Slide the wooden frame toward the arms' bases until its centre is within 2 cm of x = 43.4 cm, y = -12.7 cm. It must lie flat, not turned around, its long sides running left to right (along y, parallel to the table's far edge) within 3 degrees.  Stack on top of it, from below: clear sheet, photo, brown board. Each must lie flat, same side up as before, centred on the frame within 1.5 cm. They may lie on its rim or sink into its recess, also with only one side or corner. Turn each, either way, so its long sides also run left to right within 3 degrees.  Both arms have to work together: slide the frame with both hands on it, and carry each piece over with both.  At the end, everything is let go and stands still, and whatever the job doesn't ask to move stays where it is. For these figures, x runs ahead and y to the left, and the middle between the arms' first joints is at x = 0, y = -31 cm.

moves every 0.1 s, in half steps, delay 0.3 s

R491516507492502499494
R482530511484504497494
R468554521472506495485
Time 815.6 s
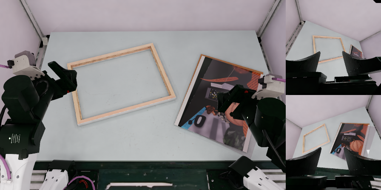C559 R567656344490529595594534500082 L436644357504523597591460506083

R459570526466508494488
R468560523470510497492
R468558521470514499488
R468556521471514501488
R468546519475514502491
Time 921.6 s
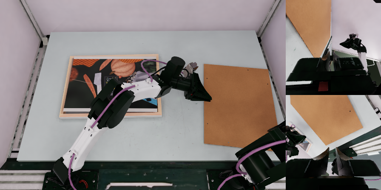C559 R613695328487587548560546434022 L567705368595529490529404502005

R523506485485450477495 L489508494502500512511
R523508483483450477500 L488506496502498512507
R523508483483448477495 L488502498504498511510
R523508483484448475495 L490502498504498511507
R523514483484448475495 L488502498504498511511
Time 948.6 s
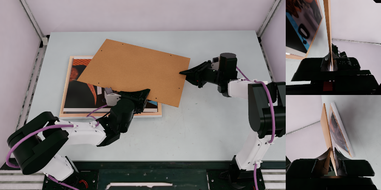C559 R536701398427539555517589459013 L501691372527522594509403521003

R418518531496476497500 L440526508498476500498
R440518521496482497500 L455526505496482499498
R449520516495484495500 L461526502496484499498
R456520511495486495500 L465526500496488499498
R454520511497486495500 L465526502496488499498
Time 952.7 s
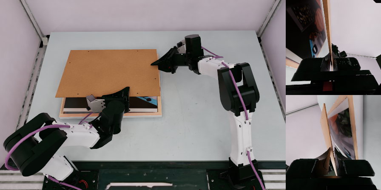C559 R507706412415541532530589465013 L481696376500522598502402522003

R498548500 L498556498
R498534500 L500542498
R500520500506498503500 L498530498
R499510496508498503500 L499518494
R499506494508498503500 L499516492
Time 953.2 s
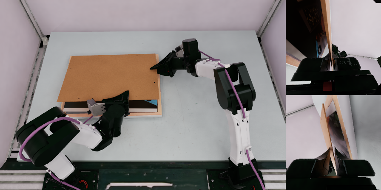C559 R506715411416544530532587462014 L480704376500523597502403523003

R499502494507498505517 L499512494
R499498494505498505517 L497510495
R514494488505496505513 L499506496
R535494485506496503500 L499504496
R563494476 L497494495498498498518
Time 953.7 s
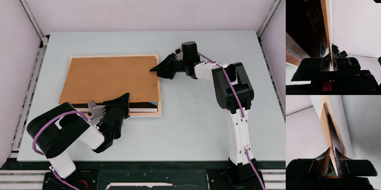C559 R506716411416544531531587463029 L480707376500522597502403522003

R582480471508498503500 L499484496496498497518
R584454471508498503500 L496474497495498495536
R575434478510498502500 L498462500495498493522
R558416479512494504500 L502480500489502492515
R549406474513492504500 L506504501483506493500
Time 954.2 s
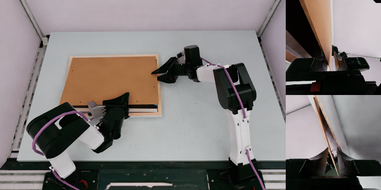C559 R511719407415544530531586460030 L480707375500524597504403524022

R548408465512490504516 L508520501479510494500
R551416460510492504516 L508524501477510492500
R555426458508494503526 L508518503477510490500
R558430455506494503515 L510512504480510489500
R553436458505494505519 L512510504480510489500
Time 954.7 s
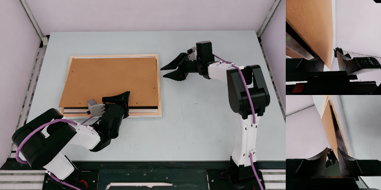C559 R519708404416544531531587461039 L480707373505531595508405531041

R547440459507492505510 L512510504480512489500
R538452464507492505512 L512510504482512489500
R532460467506492503506 L512508504481512491500
R525468474506494503500 L513506492483510491500
R520474477506494503500 L513506482485510493500
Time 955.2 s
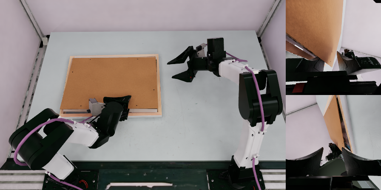C559 R527697400416544532531587461070 L481715372514546588513411544041

R517476483507494505500 L510498463489506492500
R517476485509494506500 L507494446493502493500
R516474486509494506500 L499496433495498495500
R516476486509496506500 L496502426495496495500
R514478490510496504500 L487474445495490495500
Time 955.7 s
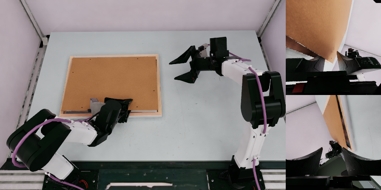C559 R528696398416545530531586460073 L483717369521552583516414549041

R508484491508496503500 L478450462494486499500
R501490496506496501500 L474440471493486503500
L476440474492488511522
L478456472489492516522
R500504502 L476472472489492520516
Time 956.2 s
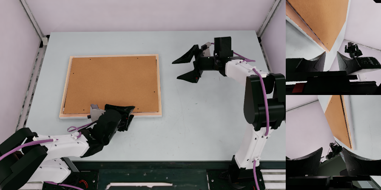C559 R531693396414542531530588464073 L486709358528548583516413546041

R500504502 L474482473489492520500
L473490479491492519500
R500504502 L476490484493492515511
R500504502 L478490486494492513511
L482488489496494512508
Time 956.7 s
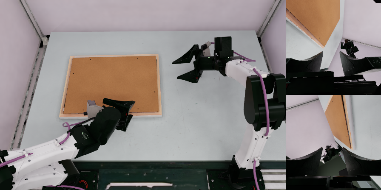C559 R531693396414541530530589465073 L486696353527549583521413545063

R502504502 L483484491496494510500
L483484493498494510500
L485482491499494508500
L485484493499494508500
L485490495499492506500
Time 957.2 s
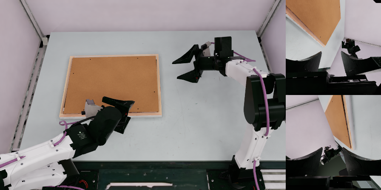C559 R531693396414541530530589465073 L485693351525552582526415546073

L484494497499492506500
L486498500497492504500
L486496500497492504500
L488494500498490502500
L489494502500492500500
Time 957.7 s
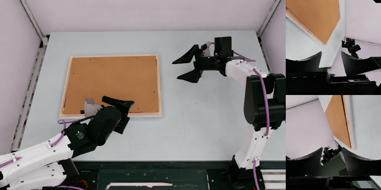C559 R531693396414541530530589465073 L484692350525552582529416545073

L492498501500492498500
L494502501
L496502499
hold
hold
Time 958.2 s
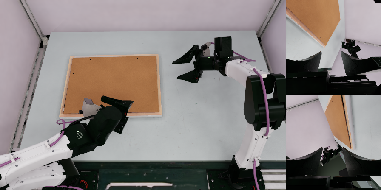C559 R531693396414541530530589465073 L483691350521552583528416546073

hold
hold
hold
hold
hold
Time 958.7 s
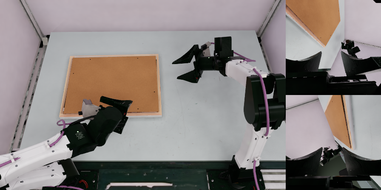C559 R531693396414542530530589465073 L483691350521552583527416547073

hold
hold
hold
hold
hold
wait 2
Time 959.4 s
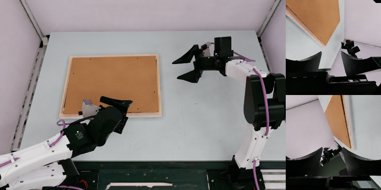C559 R531693396414542530531589465073 L483691350521552583527416547073

done
